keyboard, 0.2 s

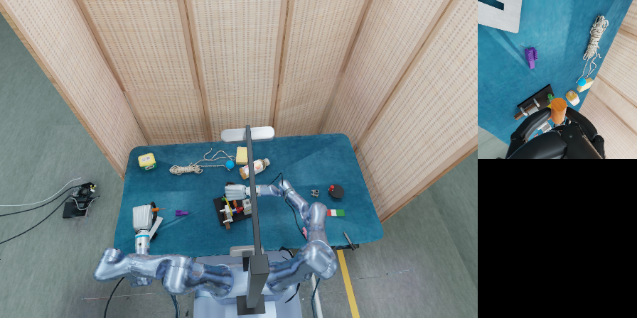R -54 1303 640, -9 95 30, -95 0 -31, 11, tips -27 101 105, -49 110 130, -52 87 95, -55 85 65, -70 83 53. L -402 1197 491, 46 69 57, -12 -58 80, 15, tips 19 102 110, 43 111 135, 38 76 82, 48 74 63, 62 70 51. Camera 1406, -1 84 54, 100 1 0

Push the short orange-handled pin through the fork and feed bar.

R> d1 f1 s2 x11 L> x15
